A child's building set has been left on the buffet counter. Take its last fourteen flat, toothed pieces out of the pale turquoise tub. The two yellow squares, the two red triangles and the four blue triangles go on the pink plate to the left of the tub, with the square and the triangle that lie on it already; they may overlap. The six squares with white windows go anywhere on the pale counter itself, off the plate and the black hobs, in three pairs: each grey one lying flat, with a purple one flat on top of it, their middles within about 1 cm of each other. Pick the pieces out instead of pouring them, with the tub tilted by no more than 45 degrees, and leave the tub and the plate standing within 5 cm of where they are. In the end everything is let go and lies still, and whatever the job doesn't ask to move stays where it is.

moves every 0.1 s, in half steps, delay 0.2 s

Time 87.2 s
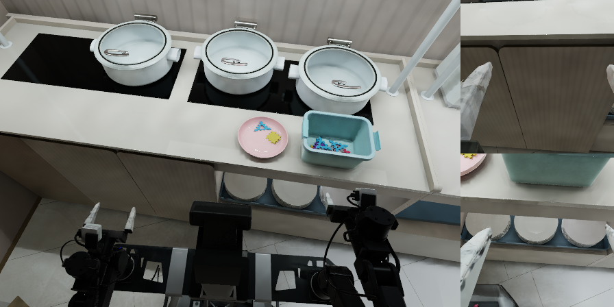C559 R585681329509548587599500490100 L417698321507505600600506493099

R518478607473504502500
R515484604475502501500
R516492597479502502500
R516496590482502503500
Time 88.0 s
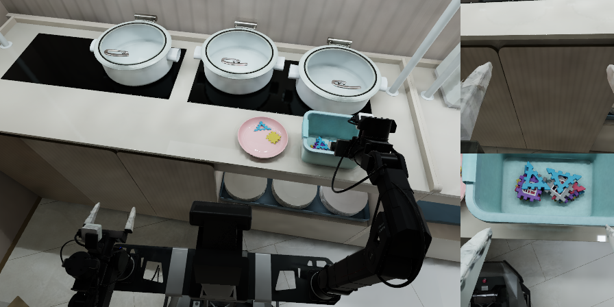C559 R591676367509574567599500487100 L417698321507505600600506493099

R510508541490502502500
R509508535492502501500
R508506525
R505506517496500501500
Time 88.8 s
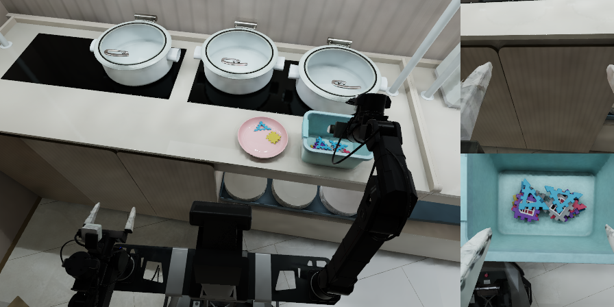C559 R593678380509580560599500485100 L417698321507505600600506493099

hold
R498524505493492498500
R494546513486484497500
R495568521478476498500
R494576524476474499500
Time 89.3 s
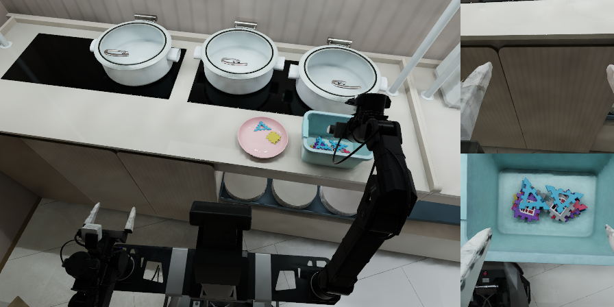C559 R593680381507581558599500489100 L417698321507505600600506493099

R497570525478476498500
R494564524478476500500
R496554523483480500500
R499548520486484501500
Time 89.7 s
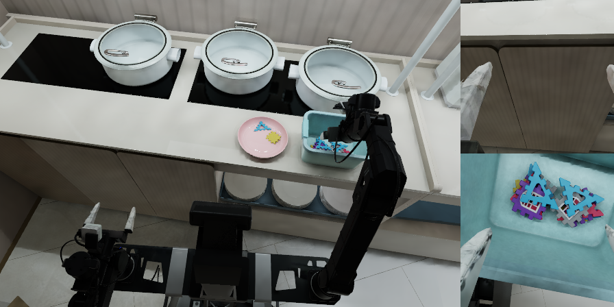C559 R592694385498589545600498508100 L417698321507505600600506493099

R499538513490488502500
R500532511492492501500
R498524507493496498500
R500518504
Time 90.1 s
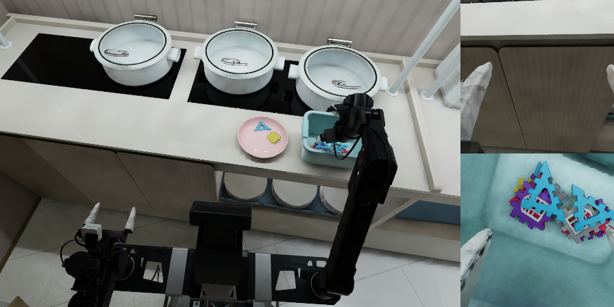C559 R591703388493593536598500518100 L417698321507505600600506493099

R499510503
hold
hold
hold
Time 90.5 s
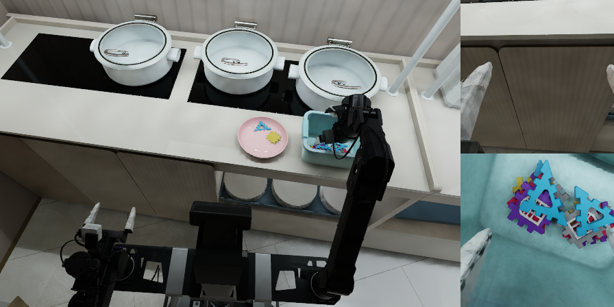C559 R591706388493594533598501519100 L417698321507505600600506493099

R498516511499492498460
R495528526499484498460
R489536528497476499471
R487532522497472497490
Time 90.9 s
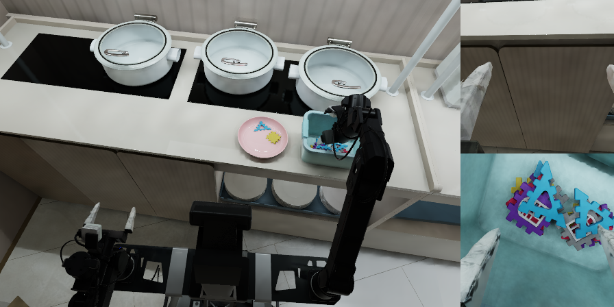C559 R591707390493594533597499523076 L417698321507505600600506493099

R486522508494470496500
R484518498494470496500
R489518494492480495500
R495520493490490495500
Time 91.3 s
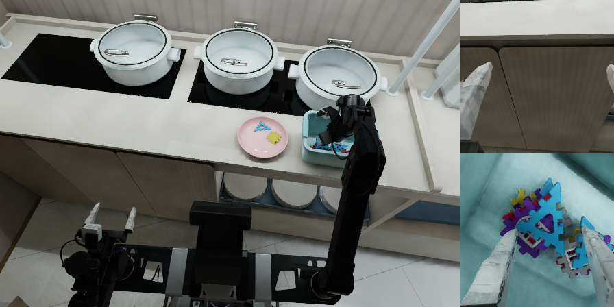C559 R589713393489595529591498542057 L417698321507505600600506493099

R497518497492496497500
R499516498495498498500
R497506499
hold
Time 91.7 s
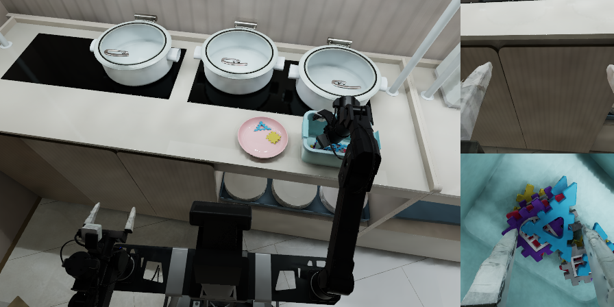C559 R589717392490597522587498548057 L417698321507505600600506493099

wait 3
R500500500499500498500
R501502497497500497500
R501502497497500499495
R500502500500500500495
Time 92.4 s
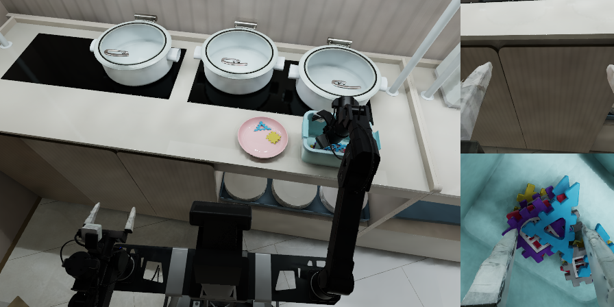C559 R589717391491597521587498549057 L417698321507505600600506493099

R500500500500500500492
R501500497497500499492
R502498499499500498492
R500498500500500500492
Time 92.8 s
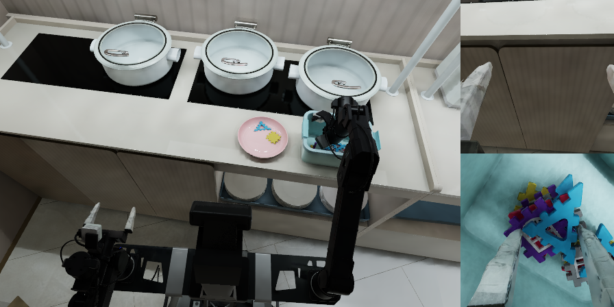C559 R588718391491598520587498549048 L417698321507505600600506493099

R500500500500500500492
R500500500500500500492
R500498500500500500495
R498474507510502503494
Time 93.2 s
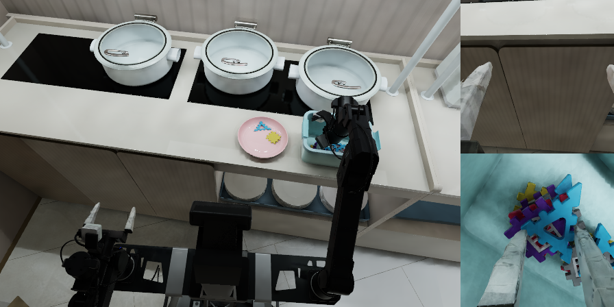C559 R589718391491598520587498549041 L417698321507505600600506493099

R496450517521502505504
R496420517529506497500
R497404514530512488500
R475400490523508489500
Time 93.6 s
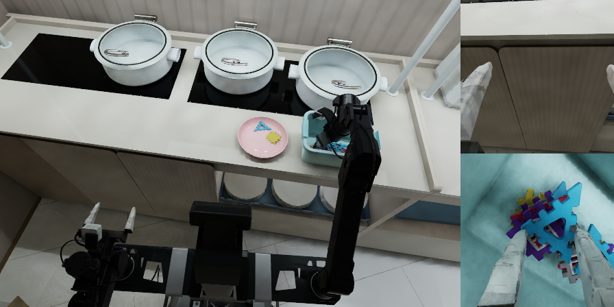C559 R588712393490596528587495548041 L417698321507505600600506493099

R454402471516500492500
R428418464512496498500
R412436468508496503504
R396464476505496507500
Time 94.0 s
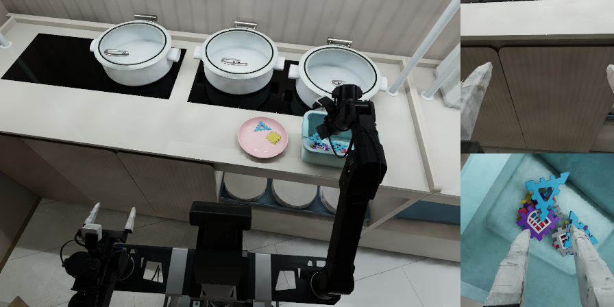C559 R582694391498591542589482543036 L417698321507505600600506493099

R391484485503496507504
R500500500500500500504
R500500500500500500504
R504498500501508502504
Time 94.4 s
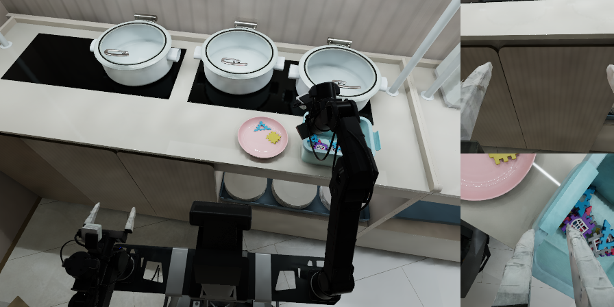C559 R564687387494590544588484545028 L417698321507505600600506493099

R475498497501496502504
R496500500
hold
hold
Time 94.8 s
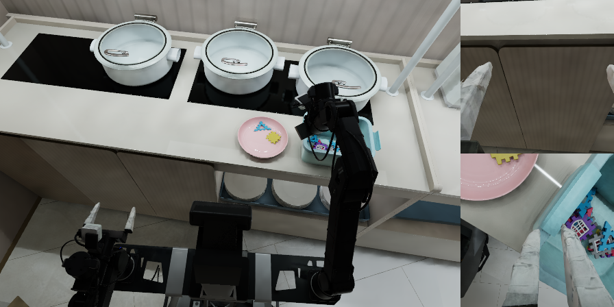C559 R564688387494590544588484544020 L417698321507505600600506493099

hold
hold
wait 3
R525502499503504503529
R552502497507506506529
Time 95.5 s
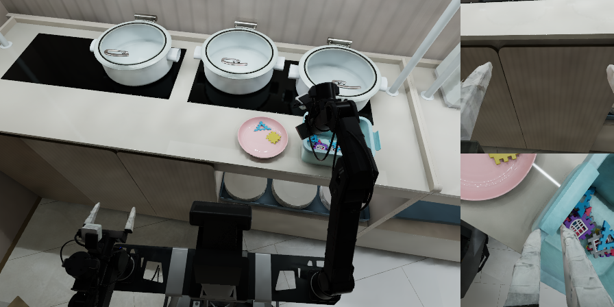C559 R565687387494589544588484544019 L417698321507505600600506493099

R575520501507510506500
R580536507505510507490
R563558512498508505483
R546568519493508505488
